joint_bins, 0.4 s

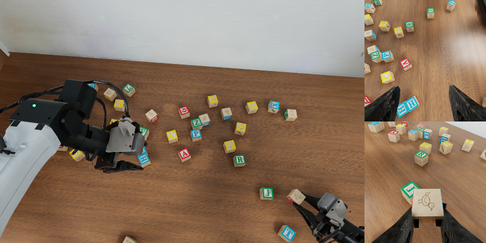R joints -48 100 44 -44 -64 -106, 262 -317 84, 62 65 -44, 74 -67 6, 32. L joints -3 96 82 -72 47 85, 309 110 208, 0 -73 -68, -100 -1 1, 60. Camera 152 -12 747, 43 5 -90, 10 -99 -1

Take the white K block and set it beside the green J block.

121 135 129 131 128 125 0 128 128 128 128 128 128 147
